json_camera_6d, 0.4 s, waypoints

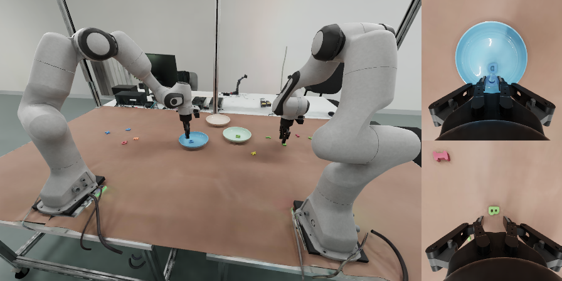R 469 -10 1125, 0 85 52, -8 52 -85, 49. L -154 -37 1122, 0 85 52, 25 50 -83, 28. Camera 625, 0 -85 -53
{"right": {"position": [0.469, -0.010, 1.125], "rotation": [0.997, 0.040, -0.070, -0.081, 0.519, -0.851], "gripper": 0.049}, "left": {"position": [-0.154, -0.037, 1.122], "rotation": [0.967, -0.132, 0.218, 0.255, 0.503, -0.826], "gripper": 0.028}}

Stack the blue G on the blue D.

{"right": {"position": [0.474, -0.009, 1.125], "rotation": [0.996, 0.050, -0.079, -0.094, 0.524, -0.847], "gripper": 0.049}, "left": {"position": [-0.150, -0.035, 1.121], "rotation": [0.968, -0.128, 0.216, 0.251, 0.507, -0.825], "gripper": 0.000}}
